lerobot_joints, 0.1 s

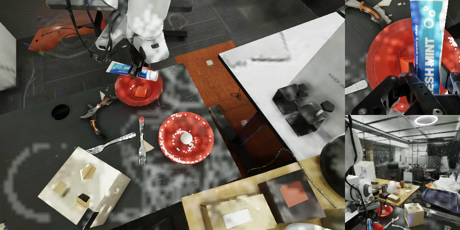R joints 16 39 -4 -134 -43 161 -21, 412 77 104, -7 -28 -96, -96 26 -1, 37. Camera 834 207 624, -45 0 -89, -2 100 0
{"j1.pos": 15.8, "j2.pos": 39.1, "j3.pos": -4.1, "j4.pos": -134.3, "j5.pos": -43.3, "j6.pos": 161.0, "j7.pos": -21.4, "grip.pos": 42}

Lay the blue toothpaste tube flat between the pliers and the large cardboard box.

{"j1.pos": 11.4, "j2.pos": 42.7, "j3.pos": -3.9, "j4.pos": -129.2, "j5.pos": -44.2, "j6.pos": 161.0, "j7.pos": -29.5, "grip.pos": 0}
